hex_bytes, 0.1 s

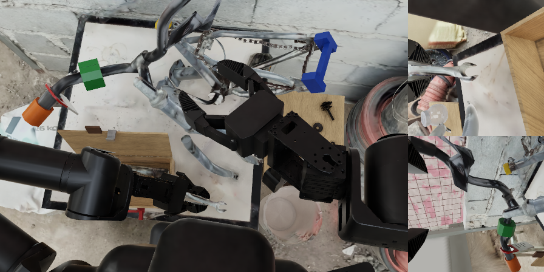R -6 499 201, -65 33 69, -75 -10 -66, 73. L -3 884 24, 63 76 -14, 29 -7 95, 15. Camera 1051, 0 98 22, 100 0 0

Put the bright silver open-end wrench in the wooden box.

8008008008008008003B393C7ED79081E8BB844FFF
